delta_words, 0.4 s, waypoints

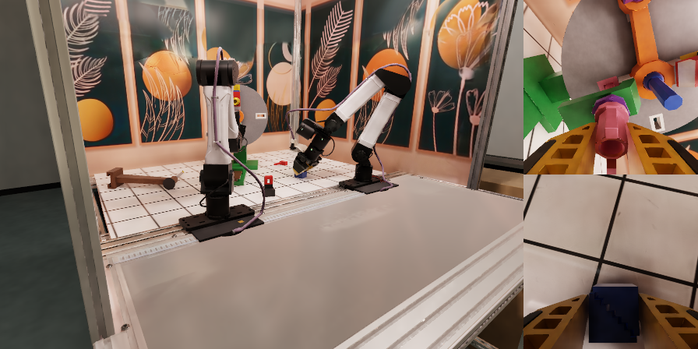R 161 304 1162, -41 84 35, 65 0 76, 40. L -102 144 1156, 0 -2 100, 29 -96 -1, 22. Camera 328, 0 26 96, 100 0 0

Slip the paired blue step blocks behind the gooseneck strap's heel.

R left 1 up 1 close 6 L right 0 close 10
